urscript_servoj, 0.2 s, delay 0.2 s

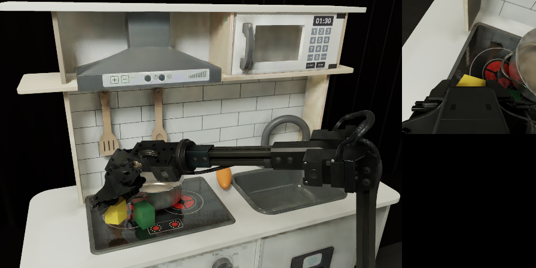R joints 43 10 3 -20 43 33, 335 264 71, 58 22 -79, 35 -94 0, 38. Camera -196 331 418, 84 -38 -38, -40 -92 2
servoj([0.7525, 0.1819, 0.0447, -0.3522, 0.7583, 0.5751])
rq_move(65)

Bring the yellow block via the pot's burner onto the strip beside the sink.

servoj([0.5689, -0.0963, 0.3109, -0.1873, 0.6842, 0.3029])
rq_move(127)
